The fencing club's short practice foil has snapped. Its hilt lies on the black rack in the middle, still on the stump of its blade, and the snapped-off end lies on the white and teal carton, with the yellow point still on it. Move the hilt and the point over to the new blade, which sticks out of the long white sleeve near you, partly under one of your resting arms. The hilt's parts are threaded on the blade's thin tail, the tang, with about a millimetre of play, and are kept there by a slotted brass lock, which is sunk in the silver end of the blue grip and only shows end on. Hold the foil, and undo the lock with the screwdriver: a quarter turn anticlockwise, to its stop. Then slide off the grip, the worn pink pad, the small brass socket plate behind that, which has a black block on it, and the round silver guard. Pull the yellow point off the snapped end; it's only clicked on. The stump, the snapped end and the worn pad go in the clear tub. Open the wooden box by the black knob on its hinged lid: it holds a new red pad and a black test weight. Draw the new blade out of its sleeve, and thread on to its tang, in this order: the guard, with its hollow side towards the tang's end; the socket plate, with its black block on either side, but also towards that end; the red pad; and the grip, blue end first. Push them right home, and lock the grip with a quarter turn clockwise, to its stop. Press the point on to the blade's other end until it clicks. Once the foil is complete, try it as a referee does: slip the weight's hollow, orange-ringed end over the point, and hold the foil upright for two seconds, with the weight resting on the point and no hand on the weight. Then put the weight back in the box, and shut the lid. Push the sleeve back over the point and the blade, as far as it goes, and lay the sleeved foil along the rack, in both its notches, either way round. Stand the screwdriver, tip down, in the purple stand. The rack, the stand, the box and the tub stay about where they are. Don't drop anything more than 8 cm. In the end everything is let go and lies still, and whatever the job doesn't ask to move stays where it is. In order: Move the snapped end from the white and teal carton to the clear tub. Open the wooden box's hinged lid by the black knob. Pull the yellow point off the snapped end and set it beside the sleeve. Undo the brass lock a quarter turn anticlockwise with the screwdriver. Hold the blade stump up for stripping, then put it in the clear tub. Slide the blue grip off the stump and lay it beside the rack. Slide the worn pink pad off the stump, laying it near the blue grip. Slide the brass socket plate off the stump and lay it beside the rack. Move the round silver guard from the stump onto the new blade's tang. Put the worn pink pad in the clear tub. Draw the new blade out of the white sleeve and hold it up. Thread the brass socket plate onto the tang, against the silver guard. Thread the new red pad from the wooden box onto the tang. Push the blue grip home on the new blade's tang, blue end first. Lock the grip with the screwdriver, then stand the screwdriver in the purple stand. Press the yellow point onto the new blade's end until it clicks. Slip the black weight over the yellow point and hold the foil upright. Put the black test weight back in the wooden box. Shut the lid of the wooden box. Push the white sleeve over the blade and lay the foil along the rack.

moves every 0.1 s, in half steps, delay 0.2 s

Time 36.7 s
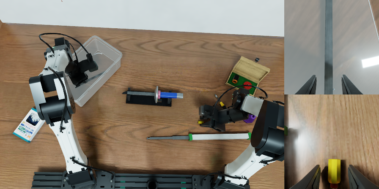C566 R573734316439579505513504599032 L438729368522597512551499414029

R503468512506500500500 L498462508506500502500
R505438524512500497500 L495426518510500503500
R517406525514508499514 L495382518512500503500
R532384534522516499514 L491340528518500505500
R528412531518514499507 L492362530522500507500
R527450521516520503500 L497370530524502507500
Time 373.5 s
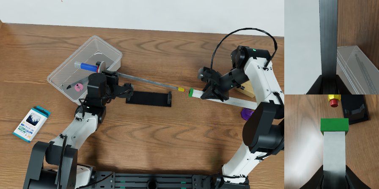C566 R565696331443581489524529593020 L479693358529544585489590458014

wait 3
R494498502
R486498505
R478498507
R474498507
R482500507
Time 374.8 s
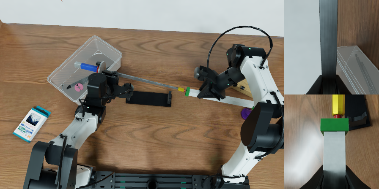C566 R562695332443581488522529593020 L479693358529544585489590458014

R498500504
hold
hold
R494500502
R488500503
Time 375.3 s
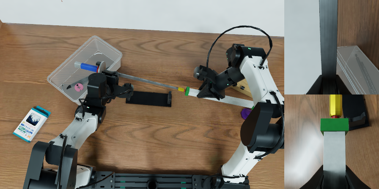C566 R561695332443581489523529593020 L479693358529544585489590458014

R484500503
R482500503
R490500502
R490500502
R490498502
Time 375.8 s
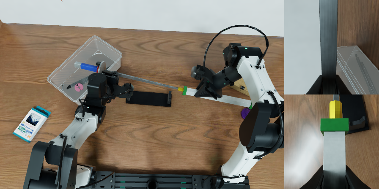C566 R559695333443581489523529593020 L479693358529544585489590458014

R490500502
R494500500
hold
hold
hold
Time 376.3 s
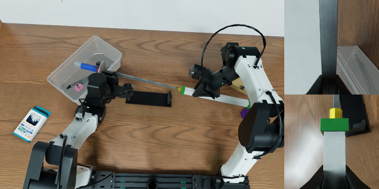C566 R557695333443581489523529593020 L479693358529544585489590458014

hold
R498500500 L514498497
R494500502 L528496493500502500490
R488500503 L548494492
R484500505 L562488491502498498490
R478500507 L572482490504496496490
R474498509 L580478492504496496490
R480498509 L560476499504496496490
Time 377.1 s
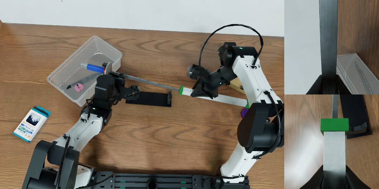C566 R555695333443581488523529593020 L487693356530544585487590458014

R477496511 L562474499506496496490
R473496515 L570476497506496496490
R477496511 L558478499504496496490
R473496511 L564478497504496496490
R471496513 L570476495504496496490
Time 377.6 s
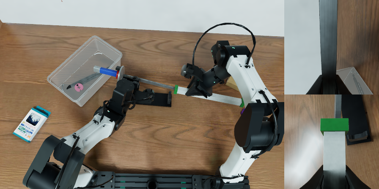C566 R550695335443582488523530593020 L500694352531544585488590458014

R475496511 L558476497504496496490
R476496509 L560478495504496496490
R480496509 L560478495504496498490
R480496509 L562478495504496498490
R482498507 L554478495504496498490
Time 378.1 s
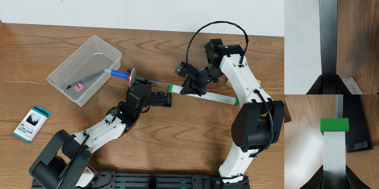C566 R545695336443582488524530592020 L511694349531544584489590458014

R484498507 L544480498504496498490
R488498505 L540480500504496498490
R490498504 L534480500
R492496504 L530480501
R492496504 L524480503
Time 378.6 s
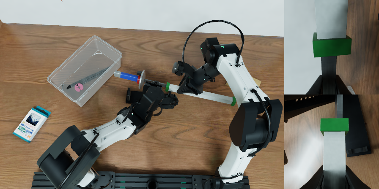C566 R542695337443582488525530592020 L520694347531544584489590457014

R492496504 L518488503
R492498504 L514494501502496502490
R492498504 L512498501500494504490
R492496504 L512498501502494504490
R494494504 L510494503
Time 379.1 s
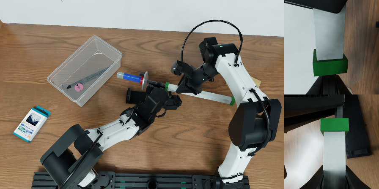C566 R541695337443582488525530592020 L523694346531544584490590457014

R496492502 L508494504
R496492502506498502490 L508492504
R494492502506498502490 L508492504
R496492502 L508492504
R498492500 L510492503
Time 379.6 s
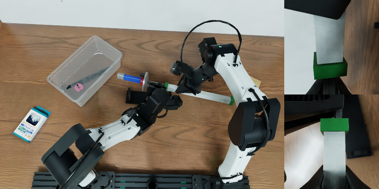C566 R541696338444582488525530592020 L523695346530544585490590457014

R498492498 L510492502
R496490498 L508494502
R496490498 L508494502
R496490498 L508494500
R496490496 L508494500
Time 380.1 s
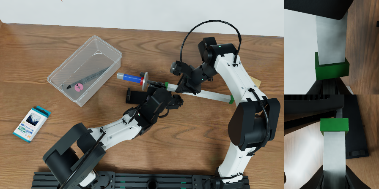C566 R541696338444582489523528593020 L523695346527544586490590457014

R496492496 L508494500
R496492496 L508494500
R496492496 L506494500
R496494496 L504496500
R496494496 L504496500
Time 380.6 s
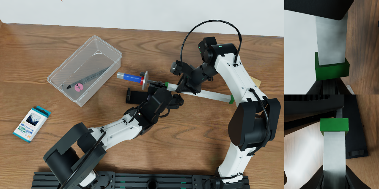C566 R541696338444582490524528593020 L523694347527544586490590457014

R496494496 L504496500
R496494496 L504498500
R496496496 L504498498
R494496498
R494496496
R496496496
R496496496
R496496496
R494496498
R494498498500500502517
R496498498500500502517
R498498498500498502512
R516510503 L486496509500494494490
R522516507500502492500 L479494513500490494490
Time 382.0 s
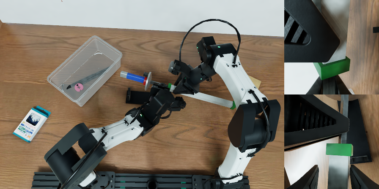C566 R538693337441580489523529593036 L526694345531544584485590458014

R520518507500500492500 L483494511500490494490
R523496513500502492500 L483494511500492494490
R525476519500502492500 L486496507500492496490
R543464514504508496500 L490496504
R560470505506514498500 L496496500
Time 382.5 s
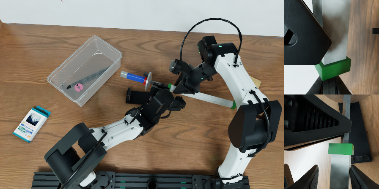C566 R539691337441580490524529593036 L526695345530545584487589457014

R570476493504518498500 L496496500
R577472482508520500500 L496496500
R579478474508522500500 L498496500
R583488474506524500500 L498496500
R569496483506520502500 L492500504488498503490
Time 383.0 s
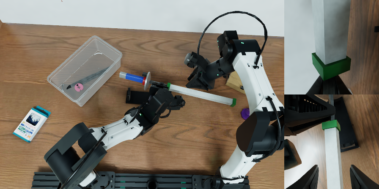C566 R551683339440580501535525590036 L525695346529544585488590457014

R556498491506514502500 L486504509476496503490
R530504495504506502500 L489502511466494500490
R512508493 L502496510464494494490
R500510492 L512498505460496492490
R498508492 L516512503458498492490
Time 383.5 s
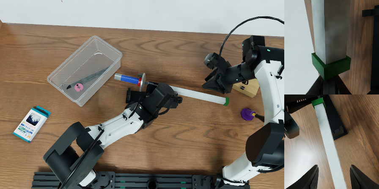C566 R564680337441580513547520586036 L520697346520559578484581443014

R498506494 L512530501452498494490
R498506494 L510540500450498498490
R500506494 L510540498448498499490
R500504496 L514534499450498496490
L514534497450498496490
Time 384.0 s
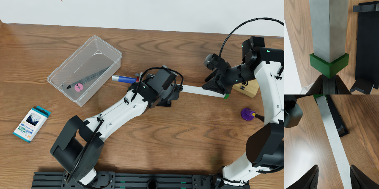C566 R564680336441580513546521586036 L518696347514580559487560421014

L512536495448498497490
L510540492446500497490
L510542492446498497490
L511542489446498497490
L511544485444498497490
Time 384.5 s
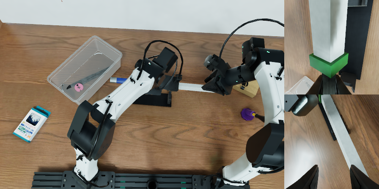C566 R564681336440579513546521586036 L516698348508594533490533406014

L515556483452500496490
L519566481462502494490
L521568475468504494490
L516560469470504495490
L513554471474504495490
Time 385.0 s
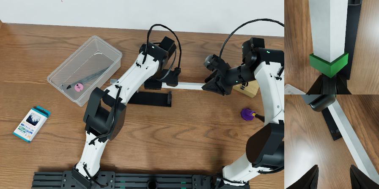C566 R564681336440579513546521586036 L516704350505599511493511401014

L511548473478504495490
L509548474480504497490
L507550476482504497490
L505556472480504497490
L502562468478504499490
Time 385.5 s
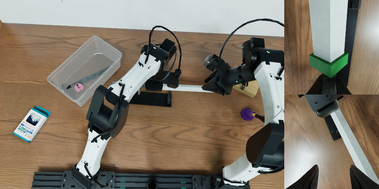C566 R564681336440579513546521586036 L518707349506600508493508401014

L498562462476504501490
L496560460474504501490
L496556460474504501490
L496554460476504501490
L496554460476504501490
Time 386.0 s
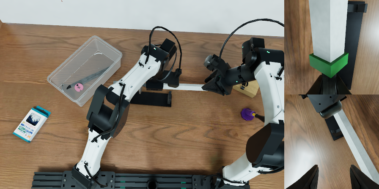C566 R564681336440579513546521586036 L518708351507599509493510401014

L496554460476504501490
L498542466478504501490
L501526478486504499490
L501508488492502498490
L502500494
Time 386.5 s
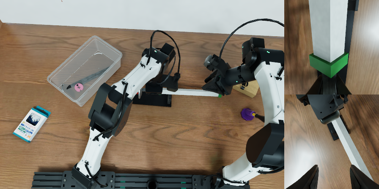C566 R564681336440579513546521586036 L518714347506600501493501400014

hold
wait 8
L500506504
L500514504
L500522502
L498526500
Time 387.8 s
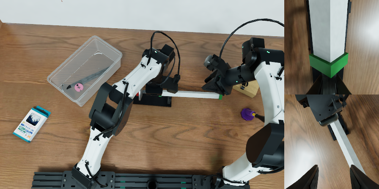C566 R564681336440579513546521586036 L518715346507600498492499400014

L496528496
L494526494
L494526494
L496526496
L494528494
